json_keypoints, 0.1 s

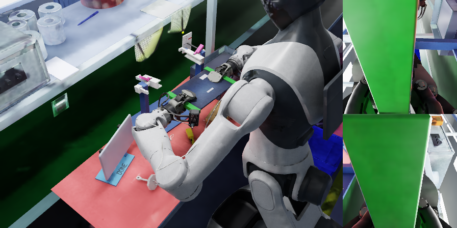R 304 -19 284, -2 100 -1, 1 1 100, 9. L 306 114 287, -4 -100 4, 0 -4 -100, 12. Camera -311 890 1140, 49 -52 -69, -73 -69 0
{"right": {"points": [306.3, -138.9, 285.9, 304.2, -19.1, 270.1, 304.5, -18.8, 298.8]}, "left": {"points": [310.6, 233.9, 281.7, 305.8, 113.4, 270.9, 305.8, 114.9, 303.0]}}

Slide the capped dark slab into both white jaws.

{"right": {"points": [306.7, -138.9, 285.9, 304.8, -19.1, 274.4, 305.0, -18.8, 294.4]}, "left": {"points": [310.8, 234.2, 281.7, 306.0, 113.0, 255.0, 306.1, 115.8, 318.7]}}
